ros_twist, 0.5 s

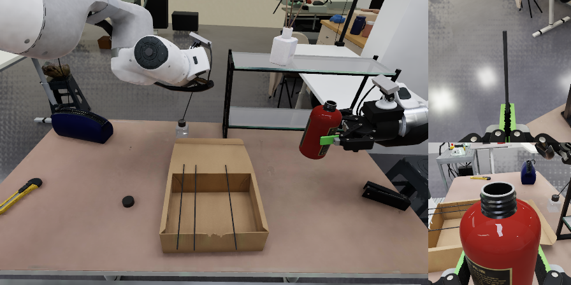R 421 -262 221, 9 97 -24, 100 -9 0, 70. L 723 64 209, 82 -24 -52, -39 -89 -22, 3. Camera -54 20 554, 78 -3 -62, 0 -100 4

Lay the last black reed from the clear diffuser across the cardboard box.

right_twist: {linear: {x: 0.000, y: 0.000, z: 0.000}, angular: {x: 0.00, y: 0.00, z: 0.00}}
right_gripper: {position: 0.029}
left_twist: {linear: {x: -0.068, y: -0.020, z: 0.115}, angular: {x: -0.09, y: 0.02, z: 0.10}}
left_gripper: {position: 0.000}
